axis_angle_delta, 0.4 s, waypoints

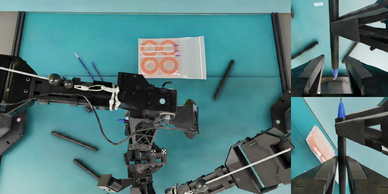R -33 18 105, 99 10 8, -2 -49 87, 9. L -21 49 129, 2 39 -92, -100 5 0, 25. Camera -167 7 801, 30 0 -95, 1 -100 0

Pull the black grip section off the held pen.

right position: 0.0 0.0 0.0; rotation: 0.03 0.77 0.64 0.1; gripper: 0.0
left position: -0.1 0.0 0.0; gripper: 0.0
